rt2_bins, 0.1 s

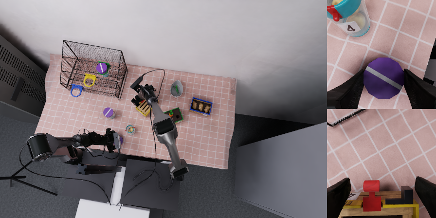R 412 -11 50, 17 27 -95, 86 -51 1, 98. L 117 83 20, 14 -39 -91, -94 -34 -1, 59. Camera -6 -209 1212, 29 4 -96, 14 -99 1

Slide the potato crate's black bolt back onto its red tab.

0 128 128 128 128 128 128 28 128 128 128 128 128 128 211
